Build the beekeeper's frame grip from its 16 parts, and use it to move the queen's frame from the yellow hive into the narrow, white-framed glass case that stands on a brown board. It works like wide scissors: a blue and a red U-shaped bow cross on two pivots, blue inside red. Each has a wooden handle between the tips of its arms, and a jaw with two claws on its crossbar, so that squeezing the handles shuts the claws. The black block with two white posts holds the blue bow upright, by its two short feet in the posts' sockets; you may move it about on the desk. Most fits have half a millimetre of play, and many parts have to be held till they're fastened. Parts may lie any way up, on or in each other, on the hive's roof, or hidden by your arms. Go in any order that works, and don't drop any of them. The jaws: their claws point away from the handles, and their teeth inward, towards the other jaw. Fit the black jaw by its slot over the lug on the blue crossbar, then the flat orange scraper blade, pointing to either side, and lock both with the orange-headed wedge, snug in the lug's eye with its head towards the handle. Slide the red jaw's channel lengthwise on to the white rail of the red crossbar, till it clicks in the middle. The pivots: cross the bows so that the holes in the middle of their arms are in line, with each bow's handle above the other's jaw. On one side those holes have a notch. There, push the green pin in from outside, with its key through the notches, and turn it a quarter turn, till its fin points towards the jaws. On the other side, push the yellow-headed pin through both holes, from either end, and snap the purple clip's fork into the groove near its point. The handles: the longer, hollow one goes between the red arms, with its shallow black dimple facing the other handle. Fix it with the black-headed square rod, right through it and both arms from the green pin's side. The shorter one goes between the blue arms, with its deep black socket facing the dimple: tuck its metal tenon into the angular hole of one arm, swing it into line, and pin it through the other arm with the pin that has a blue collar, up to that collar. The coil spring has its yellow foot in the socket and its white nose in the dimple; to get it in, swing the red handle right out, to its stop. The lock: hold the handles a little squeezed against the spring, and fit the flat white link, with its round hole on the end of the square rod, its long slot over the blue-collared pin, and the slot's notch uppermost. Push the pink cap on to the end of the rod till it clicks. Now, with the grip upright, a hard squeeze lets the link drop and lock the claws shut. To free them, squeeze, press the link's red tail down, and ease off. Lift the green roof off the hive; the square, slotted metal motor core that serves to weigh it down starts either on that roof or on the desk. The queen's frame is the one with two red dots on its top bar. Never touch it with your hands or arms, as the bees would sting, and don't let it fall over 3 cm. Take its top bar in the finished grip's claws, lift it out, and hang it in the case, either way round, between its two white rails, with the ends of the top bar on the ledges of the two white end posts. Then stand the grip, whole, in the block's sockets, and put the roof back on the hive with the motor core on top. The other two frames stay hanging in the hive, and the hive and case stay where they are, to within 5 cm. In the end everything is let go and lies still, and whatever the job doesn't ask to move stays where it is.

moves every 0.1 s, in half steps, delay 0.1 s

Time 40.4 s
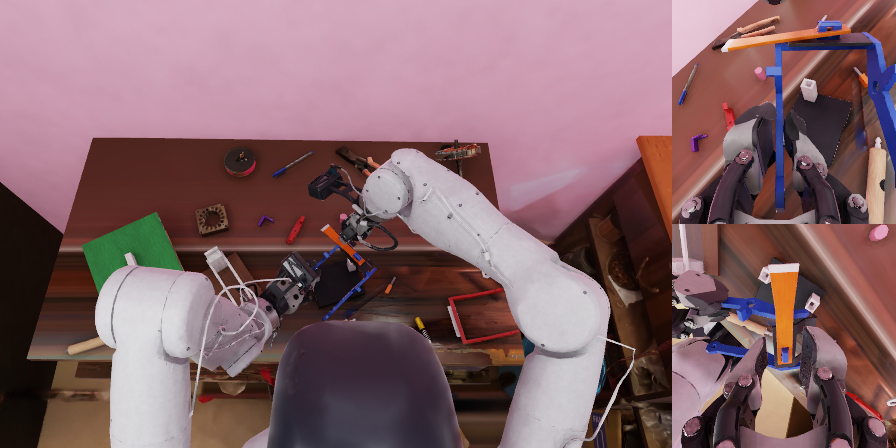C564 R507730352464593501567525570026e580648293 L493738342562534570568520430006e447638288

R529538487492534493500 L432510521486512485494
R529536487494534492500e524508499 L426512522485512483495
R519518493497520495500e519510502 L448508518491506491494
R513520491496518497500 L449510515491506491494e449518506
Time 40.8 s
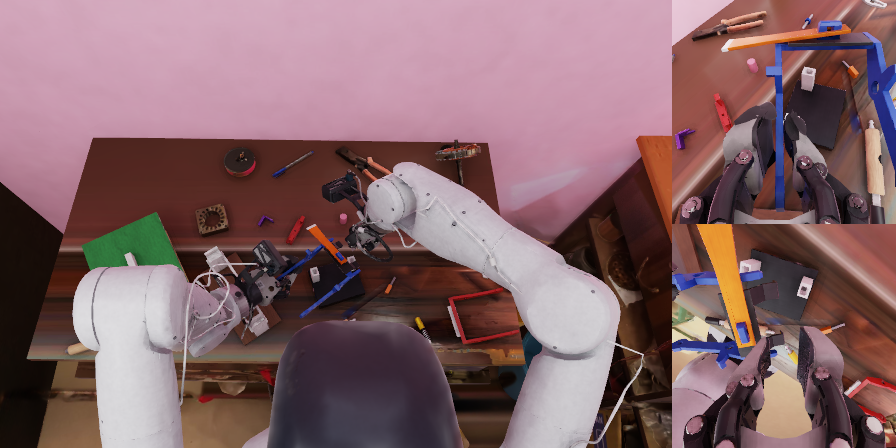C564 R512736351469595504579523556023e582649292 L482740345570534563565509424006e440640289

R520528492495528496500 L444510513486514487494e434528507
R518524491494520496500 L447510518491506491494
R520524490494520496500 L477504512
R524532490495530494500
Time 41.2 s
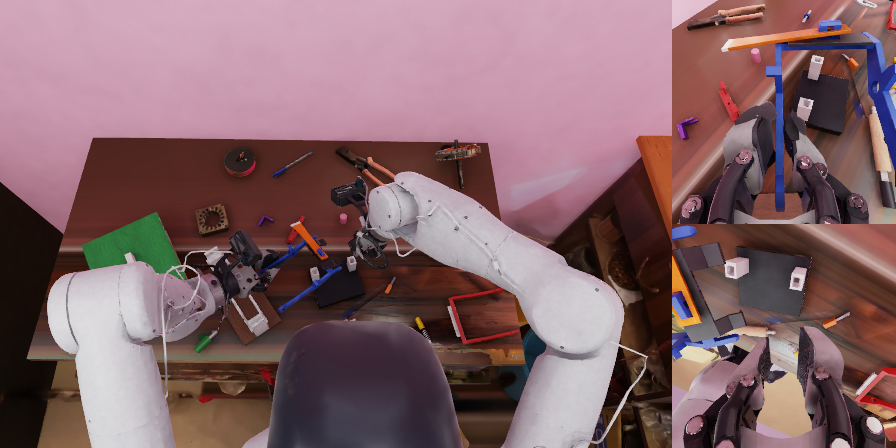C564 R515741350473596506588523542023e584650292 L475741347575533557560500420006e432643290

R529540487494534492500
R528540485492534493500
R529540487492534493500
R529540487494534492500
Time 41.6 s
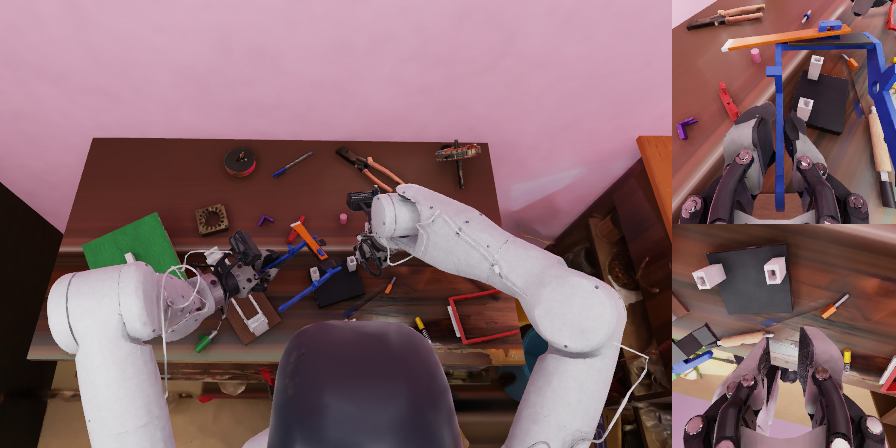C564 R522750348481598508597518514023e586653293 L475741347576533557560500420006e432643290

R528540485494534492500e517528507
R528540484492534493500e517528507
R523540484491534496500
R524538485493534495500
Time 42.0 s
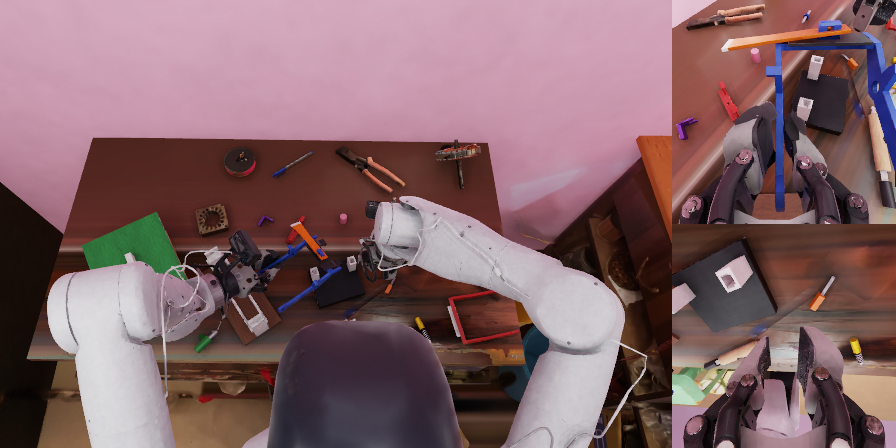C564 R528758346488599507599513492023e588656294 L475741347576533556560500420006e432643290

R516522492495520496500
R512520492496518497500e489492501
R512520494496522497500e485488501
R522522495496520493500
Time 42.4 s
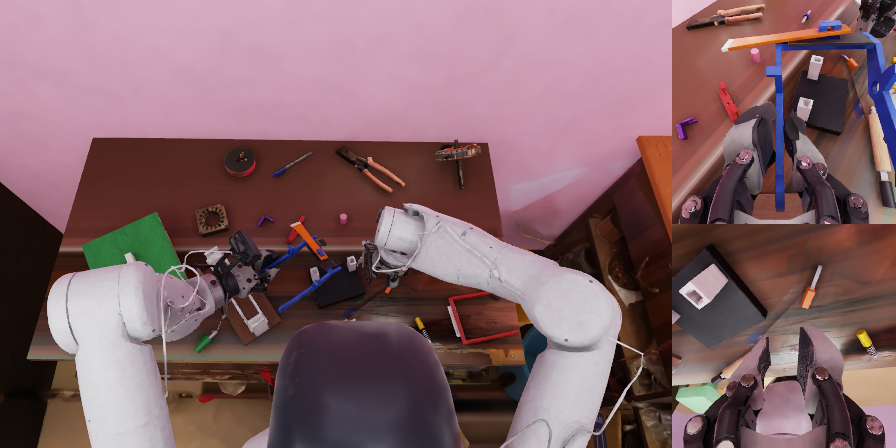C564 R531763344492600505596509475023e588658295 L475741347576533556560500420006e432643290

R513510498498512496500
R508510498499510498500 Le490500498
R508510498499512498500e481484498 Le489500497
R506512495497512499500e472478499
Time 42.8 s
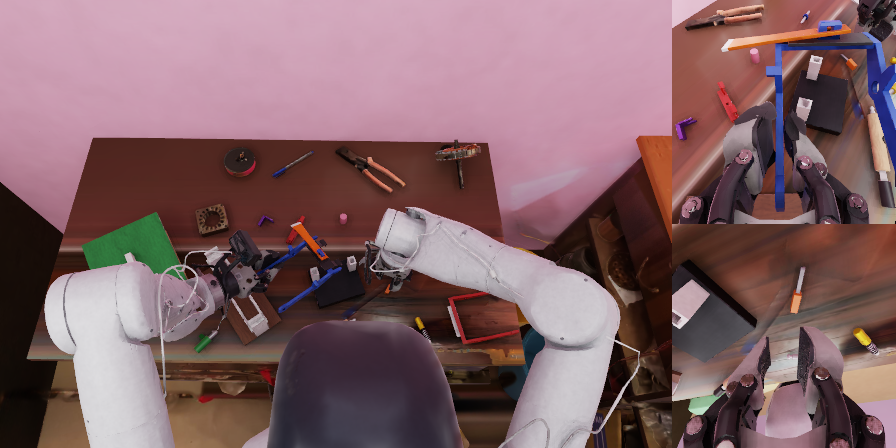C564 R533766343494600504594507466023e587658295 L475741346576533556560499420006e431643290

R513508500500510496500
R513508500498510496500
R510510497498510496500e479488499
R506508499499508498500e472480499
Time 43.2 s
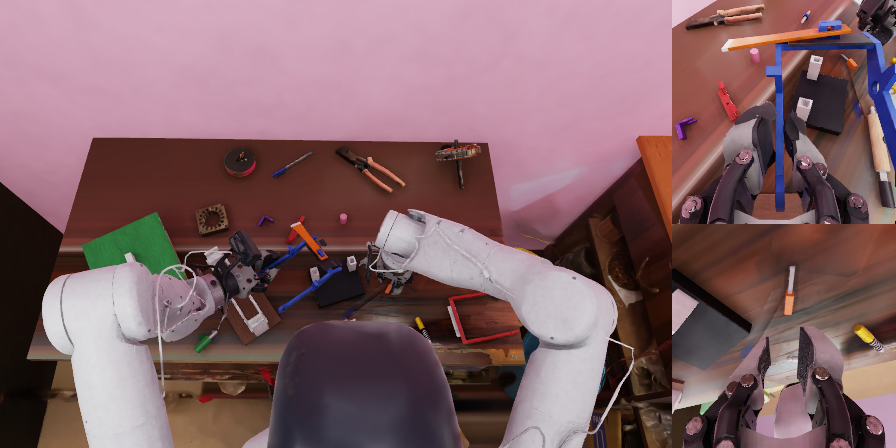C564 R535769342496600502591504458023e583655295 L475741346576533556560499420006e431643290

R506500504
R505496504
R500498504
R499496503
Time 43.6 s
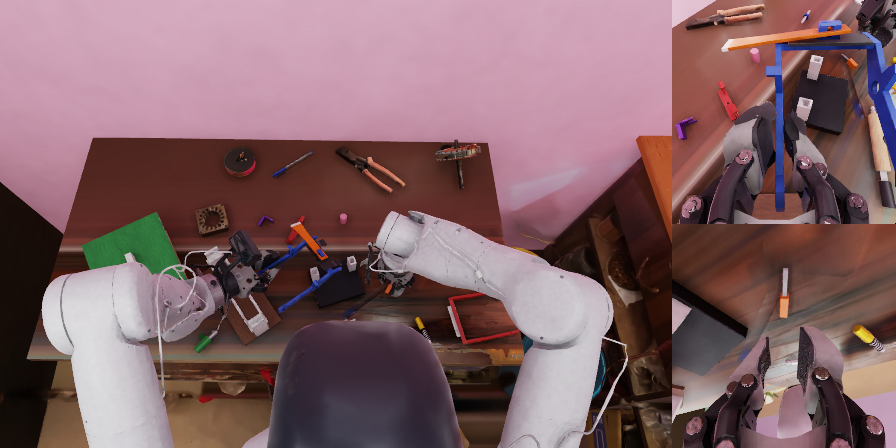C564 R536769342497600503591504458023e581654295 L475741347576533556560500420006e431643290

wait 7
R500522500500502500500
R500540500500504500500
R499548494497506499500
R497540495e466506508
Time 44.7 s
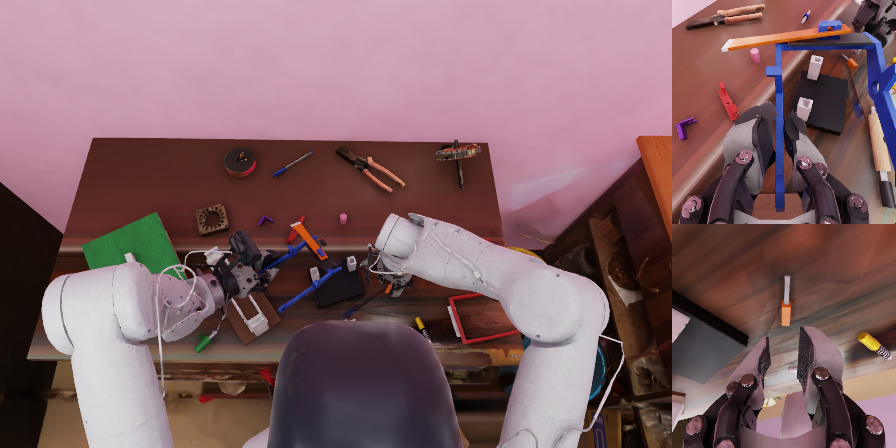C564 R536774343497600503589504455023e580656296 L475741347576533556560500420006e431643290

R498522496e463490503
R504514500501500497500
R502514504
R499518498500502500500
